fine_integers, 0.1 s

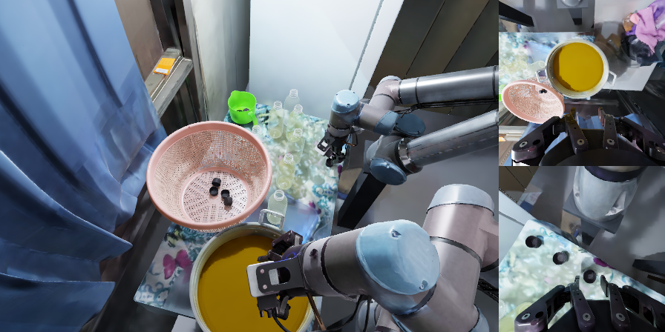R 215 -239 52, -6 -3 -100, -44 90 0, 46. L 372 359 442, 50 -2 -86, 4 100 0, 52. Camera 356 505 1036, 13 -53 -84, -97 -24 0
21472,-23873,5180,7000,-29908,265,4600,37183,35928,44156,466,26122,-176,5244

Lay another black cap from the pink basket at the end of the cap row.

24158,-21828,14936,5204,-30129,1379,4603,37182,35919,44152,464,26124,-176,5242
